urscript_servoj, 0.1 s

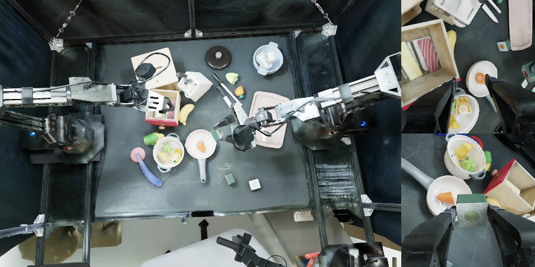R joints 5 -16 52 3 -3 -37, -42 -72 155, -9 82 -57, 78 41 47, 36. L joints 7 -16 37 5 34 -68, 53 99 173, 12 -57 -81, -34 -79 51, 37. Camera -235 -3 981, 23 -1 -97, -6 -100 -1
servoj([0.0888, -0.2708, 0.8994, 0.0438, -0.0466, -0.6508]) # right
rq_move(102) # right
servoj([0.1257, -0.2845, 0.6532, 0.0811, 0.5879, -1.1879]) # left
rq_move(100) # left

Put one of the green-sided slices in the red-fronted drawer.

servoj([0.0669, -0.2265, 0.9627, 0.0610, -0.4772, -0.6663]) # right
rq_move(255) # right
servoj([0.0911, -0.3476, 0.8232, 0.1006, 0.1772, -1.1704]) # left
rq_move(69) # left
